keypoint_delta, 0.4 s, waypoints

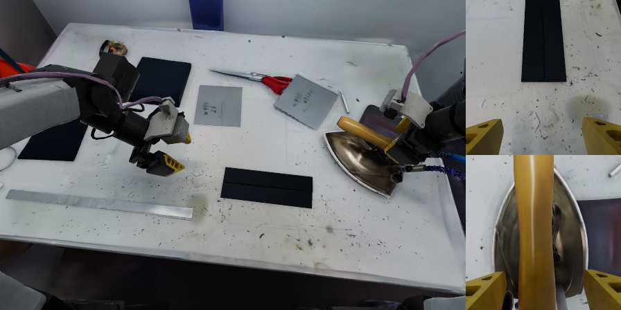R 348 473 295, -23 93 29, 58 -11 81, 57. L -107 475 264, 73 67 -10, -12 -1 -99, 60. Camera 600, 0 88 48, 100 0 0

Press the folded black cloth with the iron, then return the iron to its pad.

R494520502496499492501502499 L500500500499500496501500504
